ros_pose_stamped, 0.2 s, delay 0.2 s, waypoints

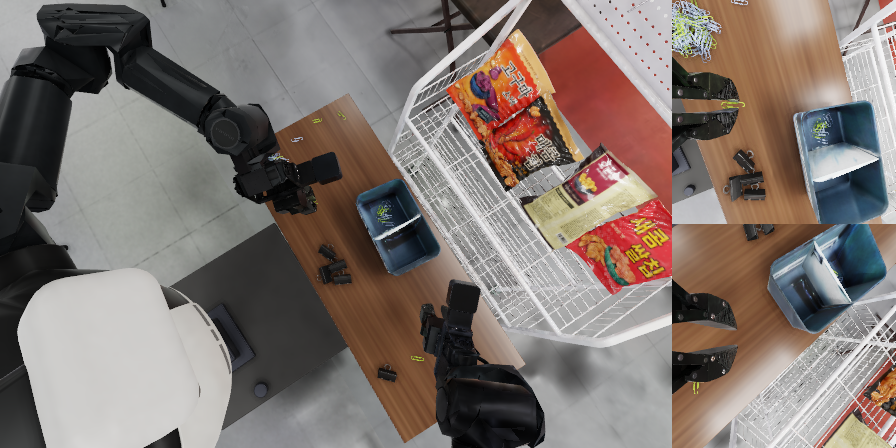R 473 -217 126, 30 21 -93, 71 -70 7, 21. L 377 144 114, 27 -11 -96, -37 -93 1, 8. Camera 303 -63 1002, 10 15 -98, 83 -56 0
right_pose: {position: {x: 0.4725, y: -0.2173, z: 0.1258}, orientation: {x: -0.903, y: -0.386, z: -0.185, w: 0.040}}
right_gripper: {position: 0.0208}
left_pose: {position: {x: 0.3771, y: 0.1436, z: 0.1144}, orientation: {x: 0.972, y: -0.184, z: 0.146, w: 0.032}}
left_gripper: {position: 0.0076}

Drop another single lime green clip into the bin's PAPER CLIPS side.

right_pose: {position: {x: 0.4525, y: -0.2823, z: 0.0708}, orientation: {x: -0.907, y: -0.379, z: -0.180, w: 0.031}}
right_gripper: {position: 0.0213}
left_pose: {position: {x: 0.4707, y: 0.0679, z: 0.1444}, orientation: {x: 0.950, y: -0.264, z: 0.162, w: 0.044}}
left_gripper: {position: 0.0000}
